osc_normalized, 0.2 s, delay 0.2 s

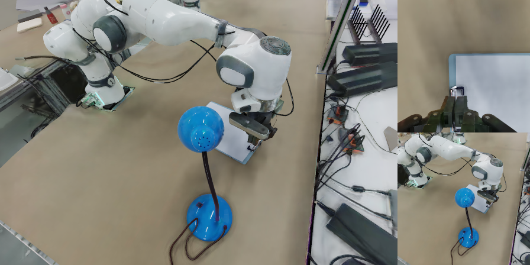R 780 -77 58, -5 2 -100, -97 22 5, 0. Camera 851 -542 648, -35 55 -75, 90 42 -12

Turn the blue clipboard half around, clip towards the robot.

[0.000, 0.002, 0.000, 0.000, 0.000, 0.000, 1.00]
